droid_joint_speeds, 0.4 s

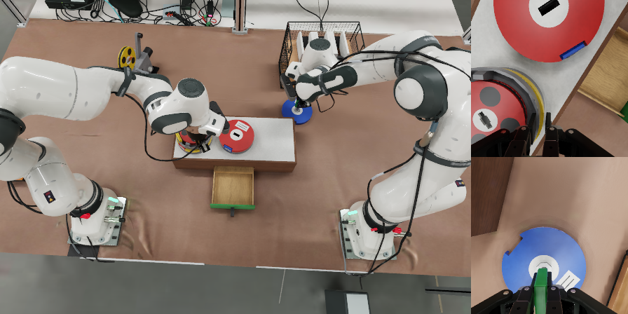R joints 11 21 14 -126 -9 146 -75, 484 -274 59, 1 -1 -100, 95 32 0, 14. L joints -54 -5 -10 -144 0 137 -4, 207 129 156, -2 1 -100, -86 -52 1, 16. Camera -248 -16 1116, 40 1 -92, 5 -100 1

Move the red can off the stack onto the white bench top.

[0.26, -0.03, -0.26, -0.03, 0.15, 0.04, 1.45, 1.00, 0.00, 0.01, 0.00, 0.00, 0.00, 0.00, 0.00, 0.81]
